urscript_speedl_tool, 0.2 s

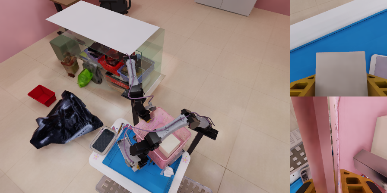R 18 1059 576, 44 77 -46, 51 -64 -58, 2. L -58 1085 300, -40 86 -31, -63 -2 77, 45. Camera 1182, 0 80 60, 100 0 0

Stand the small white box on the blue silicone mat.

speedl(in_tool([0.000, 0.000, 0.000, 0.00, 0.00, 0.00]), a=5) # right
rq_move(255) # right
speedl(in_tool([-0.016, 0.001, 0.019, 0.01, -0.02, 0.01]), a=5) # left
rq_move(149) # left
